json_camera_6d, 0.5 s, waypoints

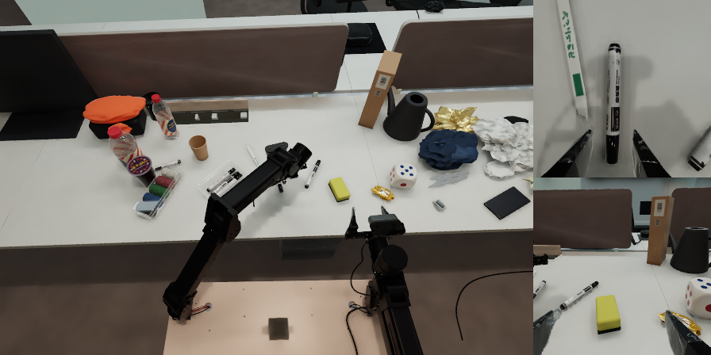R 312 103 886, -7 -84 54, 100 -8 2, 88. L 50 -13 1074, -10 6 99, 97 -22 11, 31. Camera 969, -2 -54 -84
{"right": {"position": [0.312, 0.103, 0.886], "rotation": [-0.025, -0.539, -0.842, 0.997, -0.076, 0.019], "gripper": 0.088}, "left": {"position": [0.050, -0.013, 1.074], "rotation": [-0.227, -0.973, 0.040, 0.969, -0.222, 0.108], "gripper": 0.031}}

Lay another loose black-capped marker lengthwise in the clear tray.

{"right": {"position": [0.312, 0.103, 0.886], "rotation": [-0.025, -0.539, -0.842, 0.997, -0.077, 0.019], "gripper": 0.088}, "left": {"position": [0.042, -0.009, 1.135], "rotation": [-0.222, -0.974, 0.051, 0.970, -0.215, 0.115], "gripper": 0.030}}
